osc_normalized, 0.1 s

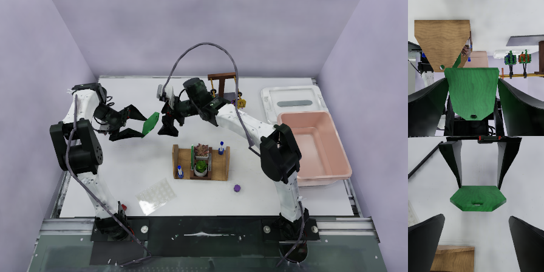R 346 157 195, 2 93 -37, 100 -3 -2, 91. L 351 245 144, -2 -60 -80, 100 -3 0, 72. Camera -174 6 948, 52 0 -86, 0 -100 0

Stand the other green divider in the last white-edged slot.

[0.001, 0.018, -0.009, -0.004, 0.004, -0.004, -0.99, 0.000, 0.000, 0.000, -0.002, 0.000, 0.005, 0.33]
